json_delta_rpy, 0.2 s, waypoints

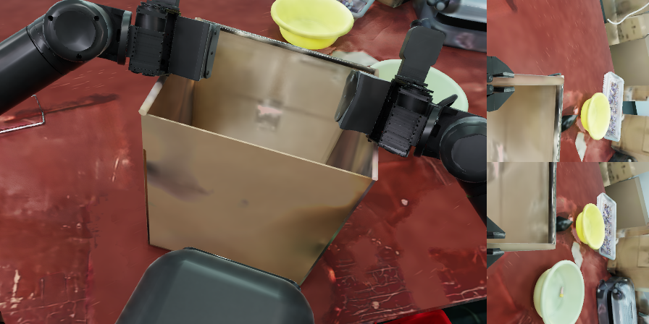R 623 -146 436, 84 7 -53, 3 -100 -9, 8. L 609 230 464, 84 8 -54, 6 -100 -5, 8. Camera -14 -24 910, 64 11 -76, 27 -96 9

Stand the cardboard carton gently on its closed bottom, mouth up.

{"right": {"position": {"x": -2.9, "y": -0.1, "z": 2.4}, "rotation": {"roll": -0.5, "pitch": 0.5, "yaw": 0.0}, "grip": 0.48}, "left": {"position": {"x": -1.8, "y": 0.7, "z": 3.6}, "rotation": {"roll": 0.5, "pitch": 0.1, "yaw": 0.0}, "grip": 0.48}}
